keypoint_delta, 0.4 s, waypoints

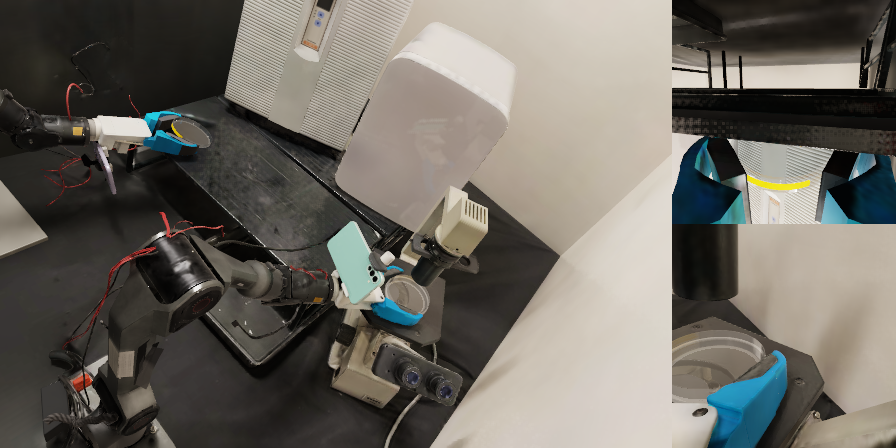R 390 675 539, 95 16 26, 26 1 -96, 99. L -126 680 874, 82 15 54, -55 0 83, 95. Camera 702, 23 68 70, 94 -33 0

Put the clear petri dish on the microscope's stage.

R503499498499498518506494472 L501500499487499519513500478
